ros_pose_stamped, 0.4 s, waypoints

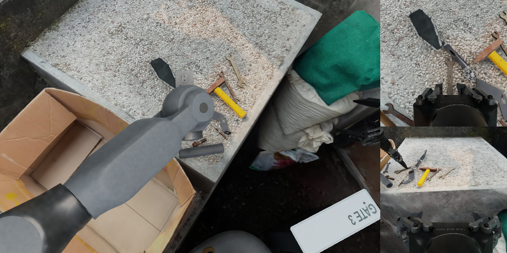R 300 -461 348, 75 32 -58, 38 -92 -1, 102. L 557 -124 255, 38 -19 -91, -45 -89 0, 31. Camera 254 40 993, 32 -19 -93, -51 -86 0
right_pose: {position: {x: 0.3000, y: -0.4614, z: 0.3483}, orientation: {x: -0.872, y: -0.169, z: -0.449, w: 0.094}}
right_gripper: {position: 0.1018}
left_pose: {position: {x: 0.5572, y: -0.1240, z: 0.2552}, orientation: {x: 0.950, y: -0.227, z: 0.210, w: 0.051}}
left_gripper: {position: 0.0307}

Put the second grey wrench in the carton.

left_pose: {position: {x: 0.5570, y: -0.1242, z: 0.2426}, orientation: {x: 0.949, y: -0.228, z: 0.209, w: 0.052}}
